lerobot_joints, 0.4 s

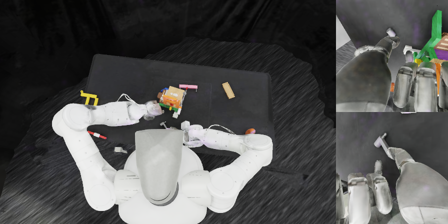R joints 58 -48 -15 109 141 -19 2, 313 -16 48, 71 43 -56, 52 -85 0, 25, tips -44 -79 198, -42 -110 197, -24 -78 98, -3 -82 92, 18 -87 80. L joints 115 -28 -60 108 -99 -15 -6, 391 55 106, 14 -3 -99, 60 -79 11, 27, tips -45 75 197, -44 109 196, -25 75 101, -5 78 96, 15 80 86. Camera 42 -27 1288, 30 1 -96, 2 -100 -1
{"right_j1.pos": 58.1, "right_j2.pos": -47.6, "right_j3.pos": -14.6, "right_j4.pos": 109.1, "right_j5.pos": 140.7, "right_j6.pos": -18.8, "right_j7.pos": 1.8, "right_grip.pos": 26, "right_thumb_x.pos": -44.0, "right_thumb_y.pos": -78.7, "right_thumb_z.pos": 197.6, "right_index_x.pos": -42.0, "right_index_y.pos": -109.5, "right_index_z.pos": 197.5, "right_middle_x.pos": -23.6, "right_middle_y.pos": -78.0, "right_middle_z.pos": 98.2, "right_ring_x.pos": -2.6, "right_ring_y.pos": -81.6, "right_ring_z.pos": 91.9, "right_little_x.pos": 17.5, "right_little_y.pos": -86.7, "right_little_z.pos": 80.2, "left_j1.pos": 114.9, "left_j2.pos": -28.1, "left_j3.pos": -60.0, "left_j4.pos": 107.5, "left_j5.pos": -98.5, "left_j6.pos": -14.6, "left_j7.pos": -5.6, "left_grip.pos": 29, "left_thumb_x.pos": -44.6, "left_thumb_y.pos": 74.9, "left_thumb_z.pos": 196.5, "left_index_x.pos": -43.9, "left_index_y.pos": 109.3, "left_index_z.pos": 196.3, "left_middle_x.pos": -25.4, "left_middle_y.pos": 74.9, "left_middle_z.pos": 100.6, "left_ring_x.pos": -5.2, "left_ring_y.pos": 77.6, "left_ring_z.pos": 96.0, "left_little_x.pos": 15.2, "left_little_y.pos": 80.4, "left_little_z.pos": 85.8}

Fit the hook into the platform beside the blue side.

{"right_j1.pos": 54.8, "right_j2.pos": -44.6, "right_j3.pos": -11.9, "right_j4.pos": 103.4, "right_j5.pos": 138.7, "right_j6.pos": -21.6, "right_j7.pos": 0.6, "right_grip.pos": 28, "right_thumb_x.pos": -43.8, "right_thumb_y.pos": -79.1, "right_thumb_z.pos": 197.5, "right_index_x.pos": -41.7, "right_index_y.pos": -108.7, "right_index_z.pos": 197.2, "right_middle_x.pos": -23.6, "right_middle_y.pos": -78.0, "right_middle_z.pos": 98.2, "right_ring_x.pos": -2.7, "right_ring_y.pos": -81.7, "right_ring_z.pos": 91.8, "right_little_x.pos": 17.5, "right_little_y.pos": -86.7, "right_little_z.pos": 80.2, "left_j1.pos": 114.9, "left_j2.pos": -28.1, "left_j3.pos": -60.0, "left_j4.pos": 107.5, "left_j5.pos": -98.5, "left_j6.pos": -14.6, "left_j7.pos": -5.6, "left_grip.pos": 31, "left_thumb_x.pos": -44.3, "left_thumb_y.pos": 75.5, "left_thumb_z.pos": 196.3, "left_index_x.pos": -43.6, "left_index_y.pos": 108.4, "left_index_z.pos": 196.0, "left_middle_x.pos": -25.4, "left_middle_y.pos": 74.9, "left_middle_z.pos": 100.5, "left_ring_x.pos": -5.2, "left_ring_y.pos": 77.6, "left_ring_z.pos": 96.0, "left_little_x.pos": 15.2, "left_little_y.pos": 80.5, "left_little_z.pos": 85.7}
